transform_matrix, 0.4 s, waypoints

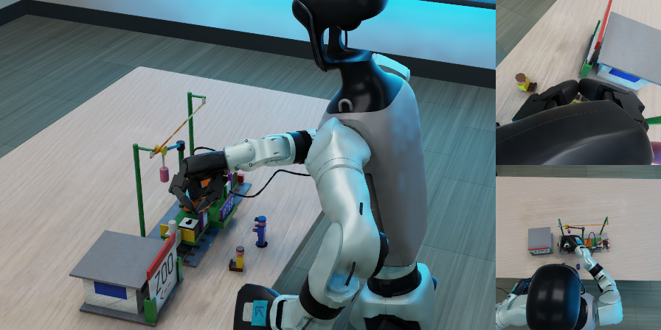R 285 59 106, -19 72 -67, 89 41 18, 0, tips -9 80 121, -7 86 119, -47 42 56. L 60 184 59, -6 -82 -57, 100 -7 -1, 0, tips 8 76 122, 7 83 124, 46 40 54. Camera -291 1056 861, 37 -79 -50, -91 -42 0
right matrix: -0.408 0.892 -0.194 0.285 0.561 0.413 0.717 0.059 0.720 0.184 -0.669 0.106; gripper: 0.000; thumb: -0.009 0.080 0.121; index: -0.007 0.086 0.119; middle: -0.047 0.042 0.056
left matrix: 0.034 0.998 -0.057 0.060 0.569 -0.066 -0.820 0.184 -0.822 -0.005 -0.570 0.059; gripper: 0.000; thumb: 0.008 0.076 0.122; index: 0.007 0.083 0.124; middle: 0.046 0.040 0.054

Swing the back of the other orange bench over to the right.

right matrix: -0.412 0.891 -0.189 0.285 0.569 0.414 0.710 0.065 0.712 0.185 -0.678 0.106; index: -0.007 0.086 0.120
left matrix: 0.034 0.998 -0.059 0.060 0.569 -0.068 -0.820 0.184 -0.822 -0.006 -0.570 0.059
